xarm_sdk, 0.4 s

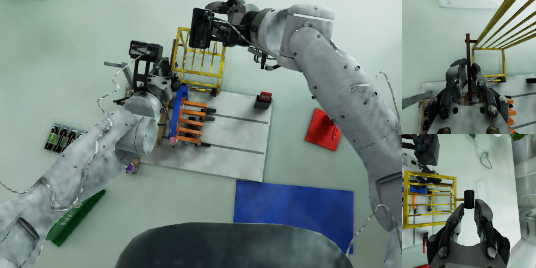R 617 -18 258, 50 62 -61, 83 -14 54, 21. L 584 79 76, 80 -30 -51, -23 -95 20, 7. Camera 183 5 1028, 24 0 -97, 0 -100 0
right.set_servo_cartesian([617.3, -18.1, 258.2, 138.3, -35.8, 107.9])
right.set_gripper_position(147)
left.set_servo_cartesian([584.2, 78.8, 75.7, 158.4, -56.6, 4.9])
left.set_gripper_position(49)

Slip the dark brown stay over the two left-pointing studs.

right.set_servo_cartesian([624.4, -19.0, 257.0, 139.9, -36.8, 106.6])
right.set_gripper_position(50)
left.set_servo_cartesian([585.9, 75.3, 75.0, 159.0, -55.0, 4.9])
left.set_gripper_position(0)
